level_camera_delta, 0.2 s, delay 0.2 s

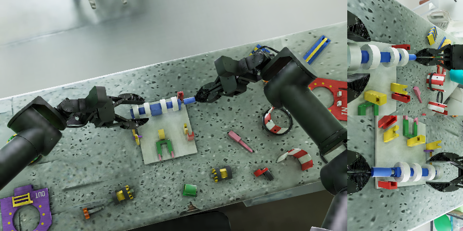R 84 967 378, -68 71 -16, -22 0 97, 0. L -98 965 334, 84 50 19, 22 0 -98, 55. Camera 1018, 0 95 31, 100 0 0

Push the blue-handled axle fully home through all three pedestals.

R518484504500500500500 L500500500500500500501
